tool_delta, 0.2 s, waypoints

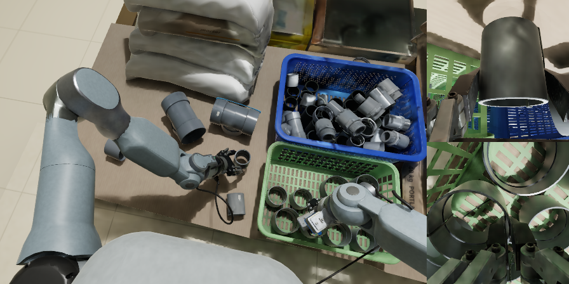R 325 928 91, 0 100 1, -49 -1 87, 6. L 106 960 305, 61 71 35, -49 0 87, 59. Camera 1026, 0 93 37, 100 0 0

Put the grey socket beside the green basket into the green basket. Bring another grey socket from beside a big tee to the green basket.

R501495527500500500494 L508500508501500499489
